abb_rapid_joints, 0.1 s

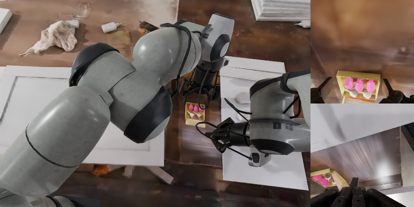R joints 31 -3 -26 -167 94 146 25, 328 -183 60, 21 58 -79, -94 34 -1, 0. L joints -43 58 9 -68 -22 98 -30, 466 -138 13, -47 7 -88, 1 -100 -8, 88. Camera 2 11 865, 47 1 -88, 11 -99 4
T_ROB_R: MoveAbsJ [30.8,-2.6,-26.2,-166.8,94.1,146.5,24.8], vmax, fine, tool0;
T_ROB_R: g_MoveTo 0.1;
T_ROB_L: MoveAbsJ [-43.0,58.3,9.0,-68.2,-21.5,98.4,-29.7], vmax, fine, tool0;
T_ROB_L: g_MoveTo 87.8;

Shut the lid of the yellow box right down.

T_ROB_R: g_MoveTo 0.4;
T_ROB_L: MoveAbsJ [-42.7,58.5,8.8,-68.3,-21.9,99.6,-28.9], vmax, fine, tool0;
